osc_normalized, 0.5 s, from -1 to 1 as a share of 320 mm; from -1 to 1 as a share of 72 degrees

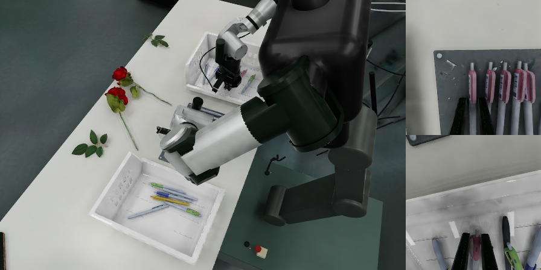R 250 -281 29, 0 0 -100, 97 -24 0, 14. L 307 100 23, 20 -1 -98, -3 -100 0, 16. Camera 38 609 1007, 19 -52 -84, -94 -35 0

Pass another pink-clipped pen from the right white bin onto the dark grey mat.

[0.002, 0.001, 0.051, 0.000, 0.000, 0.000, 1.00, -0.001, 0.000, 0.037, 0.002, -0.003, -0.002, -0.08]
